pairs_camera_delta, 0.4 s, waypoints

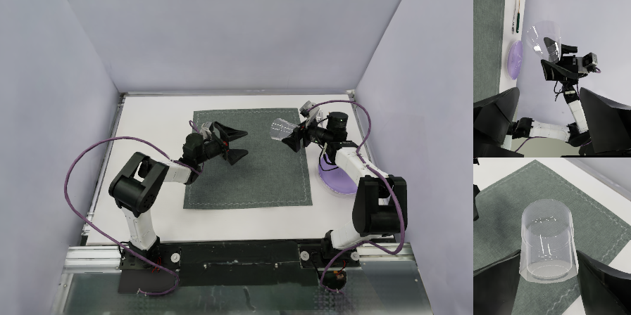R 200 -93 969, -73 -35 59, 65 -63 43, 68. L 24 -52 940, 84 -42 34, -4 -68 -73, 92. Camera 957, 0 -51 -86

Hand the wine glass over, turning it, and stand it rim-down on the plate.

R: position x=+52 y=+29 z=-4 rotation rx=-14.9 ry=+12.0 rz=-2.9 grip=-11 | L: position x=-61 y=+18 z=-28 rotation rx=+1.2 ry=+0.7 rz=+0.4
